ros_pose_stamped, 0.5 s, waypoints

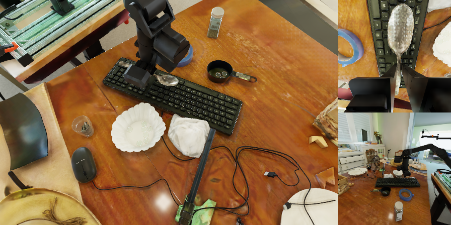R 457 -3 87, -7 -3 -100, 29 -96 0, 8. Camera 777 -260 621, -31 33 -89, 74 67 -1
pose: {position: {x: 0.4575, y: -0.0026, z: 0.0865}, orientation: {x: 0.988, y: 0.147, z: -0.037, w: 0.008}}
gripper: {position: 0.0080}

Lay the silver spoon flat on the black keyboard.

pose: {position: {x: 0.4545, y: -0.0053, z: 0.0685}, orientation: {x: 0.988, y: 0.148, z: -0.038, w: 0.007}}
gripper: {position: 0.0008}
